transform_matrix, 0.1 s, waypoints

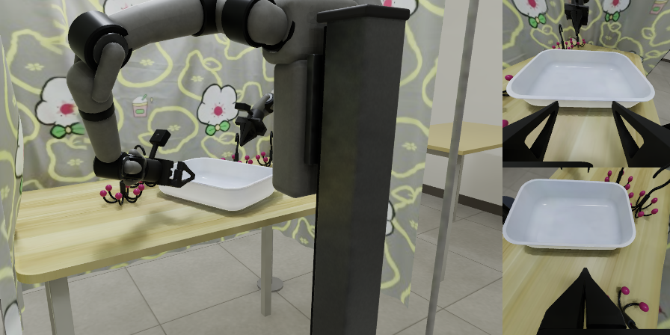R 487 -105 129, -28 65 -70, 91 42 2, 0. L 311 193 100, 35 -88 -32, -92 -39 6, 87. Camera -679 560 392, 83 -50 -25, -52 -86 0
right matrix: -0.308 0.908 -0.284 0.487 0.634 0.418 0.651 -0.105 0.710 0.020 -0.704 0.129; gripper: 0.000
left matrix: 0.179 -0.919 0.352 0.311 -0.276 -0.390 -0.878 0.193 0.944 0.061 -0.323 0.100; gripper: 0.087

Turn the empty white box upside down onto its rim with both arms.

right matrix: -0.221 0.927 -0.303 0.470 0.572 0.375 0.730 -0.104 0.790 -0.012 -0.613 0.116
left matrix: 0.163 -0.922 0.352 0.311 -0.277 -0.385 -0.880 0.192 0.947 0.046 -0.318 0.100; gripper: 0.088
